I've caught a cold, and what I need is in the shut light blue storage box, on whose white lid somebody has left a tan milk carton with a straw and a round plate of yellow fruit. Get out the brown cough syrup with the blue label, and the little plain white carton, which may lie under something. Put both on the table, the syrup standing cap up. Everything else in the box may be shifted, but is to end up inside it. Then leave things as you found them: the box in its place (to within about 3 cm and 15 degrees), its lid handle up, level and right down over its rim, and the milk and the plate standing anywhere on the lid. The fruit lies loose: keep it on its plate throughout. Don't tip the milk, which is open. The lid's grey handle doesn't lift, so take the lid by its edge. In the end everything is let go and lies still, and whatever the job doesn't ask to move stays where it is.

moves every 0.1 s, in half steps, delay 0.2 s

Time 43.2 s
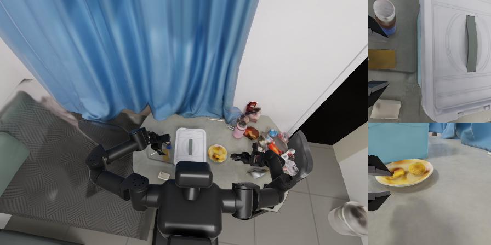C557 R594840394425558532553582477025e625762316 L469815396544590497491501400061e390743337

hold
hold
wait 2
R479516509 L506528499
R458534518 L512558500500498500500
R452534519 L511562494
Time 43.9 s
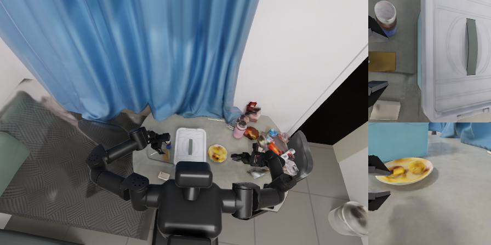C557 R594841394426559532554581477025e625762317 L469815397545589496492500400061e391744338

R458530516 L509558495
R458530520 L508560497
R469520512500500500475 L503542495500498500466
R488506504500500500475 L499516496500498500466
R500498502500500500486 L498502500500500500477
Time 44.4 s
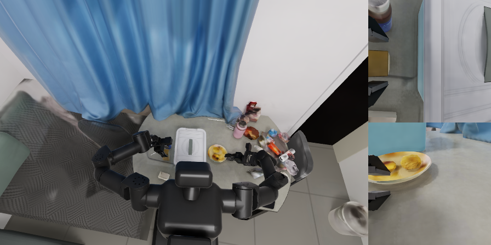C557 R584850399425559532554581477019e619768320 L472829397545589497493500400056e394749340

R500500500500500500494 L498500500500500500492
R500500500500500500494 L498500500500500500492
R500500500500500500494 L498500500500500500492
R500452500 L500454500
R500404500 L500406498
R501378504 L503376508
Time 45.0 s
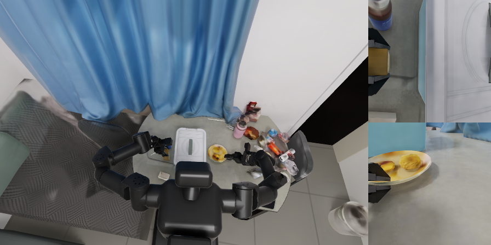C557 R583849399426559531555580477007e620767320 L472829396545589496493499400037e394749339

R498382500 L501378506e487474494
R498430498e513490480 L501426506e493492495
R500478500e499506492 L503476504
R496500499
R496498499
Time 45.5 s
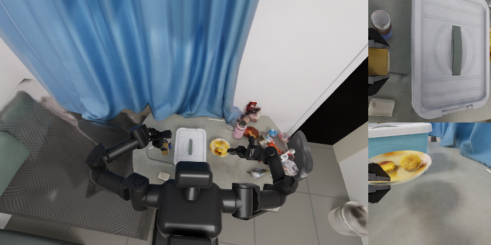C557 R584826399426560532555580477007e627761313 L472806397546589497493500400037e391743338

R496496501
R496496501
R496496503
R496496503
R496496501
R496496501
R496496503
R496496503
R496496501
R496496501
R496496503
R496496503
R496496501
R496494501
R496496503
R496496503
R496496501
R496494501
R496494503
R496496503
R496496501
R496454501 L502460498
R496412503 L501420494
R483402508 L511408478
R465418509 L518422457
R439434513 L530436439
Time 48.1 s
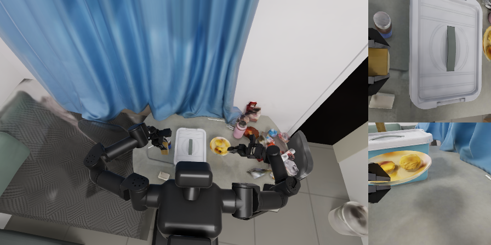C557 R583816399426560532555580476007e629759311 L472797394545589496494499400037e390740338

R426446517 L533442435
R419460515 L539458448
R421470515 L544470470e525518533
R431476514 L545478477e530522538
R431480514 L554484484
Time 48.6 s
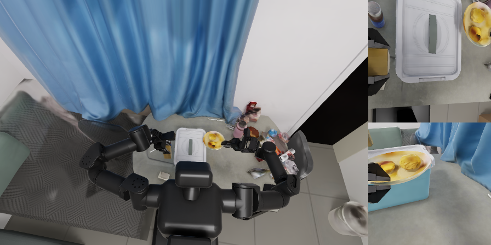C557 R568803403427560532555580476007e630758311 L480783381545589497494500400037e390737339

R428484516 L560490494
R427486512 L560490496
R427490512 L563492503
R425494515 L570496508
R429496512e463536521 L568498509
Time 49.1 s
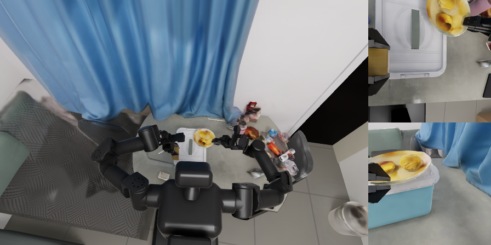C557 R551800406427560532555580477007e625763316 L494781378545589497494500400037e401742351

R441500510e466532517 L557502506e552498539
R453502511 L545508506e538490529
R461506508 L535508507
R466504505 L529508504
R475502506 L523508503
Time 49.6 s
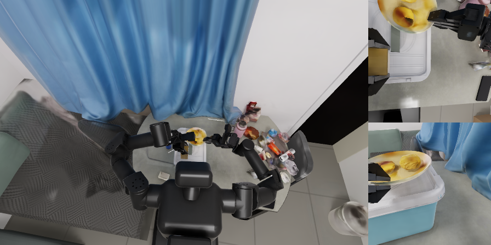C557 R537802409426560532555580477007e618770320 L508781380546589497493500400037e414745361

R482500504 L514506502e507484509
R490504503 L506510501e497476505
R496508503 L499510504
R498508500 L498512502
R496508499 L500512500
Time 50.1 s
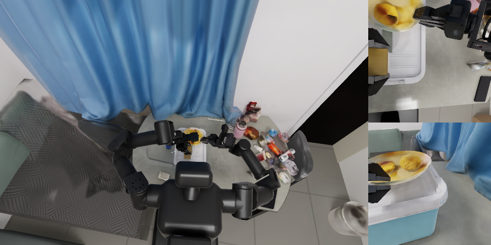C557 R533803410426560532555580477007e615772322 L512783380546589497493500400037e417743363

R496508499 L500512502e492476501
R496508499 L500512500e490470501
R496506499 L497508505
R494504499500500502517 L498504502500500502526
R494500497500500502517 L500502502500500500526
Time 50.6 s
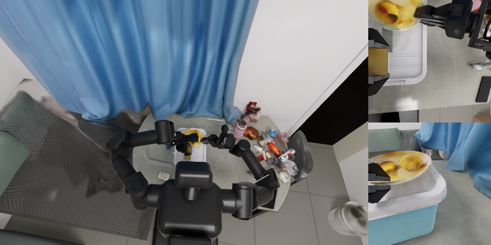C557 R534806410426559532555580477007e615772322 L512786380546589497493500400037e415740363

R496500499498500502513 L500502502500500500519
L500504500498500500505
hold
R498498498
R498498498
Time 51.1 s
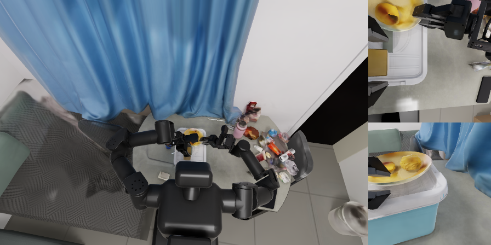C557 R533806410426559532554581477022e615772321 L512786380546589497493500400062e415739363

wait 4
R519482491 L488474502
R540466482 L474448502
R556454480 L469428506
R557450478 L468422504e472432490
R559446478 L467416507e472424486
R561442477 L463412511
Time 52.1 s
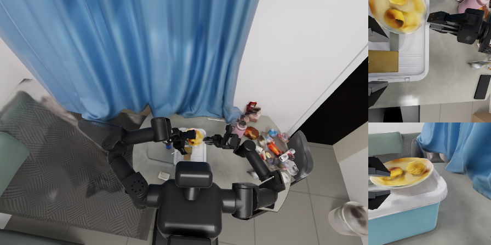C557 R540798407425558532553581476022e620768318 L507776380546589495493498400062e412733362

R537466487 L479448507
R514492496 L495482505
R499504496
hold
hold
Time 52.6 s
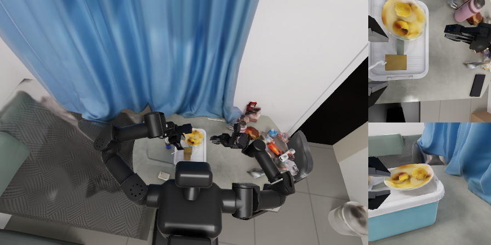C557 R549789403425558532553581477022e627761313 L502763381546589497493500400062e408723359

hold
hold
hold
hold
hold
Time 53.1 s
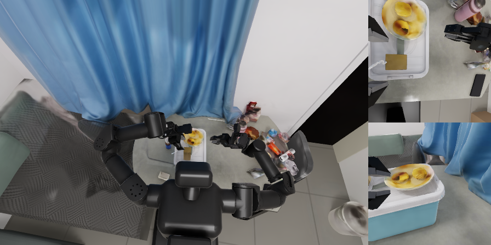C557 R549789403425558532553581477022e627761313 L502763381546589496493500400062e408723359

hold
hold
hold
hold
hold
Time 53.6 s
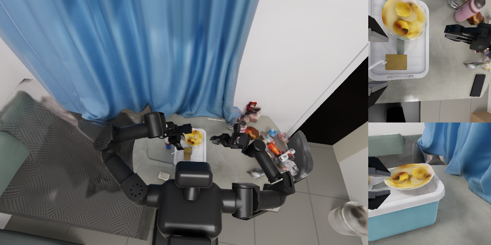C557 R549790403425558532554581477022e627761313 L502763381546589496493500400062e408723359

hold
hold
hold
hold
hold
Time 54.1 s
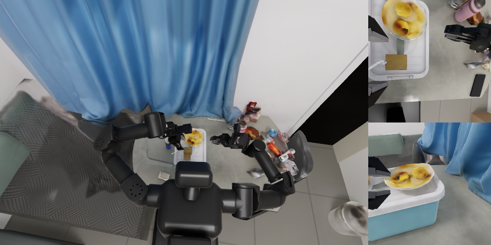C557 R549790403425558532554581477022e627761313 L502763381546589496493500400062e408723359

done
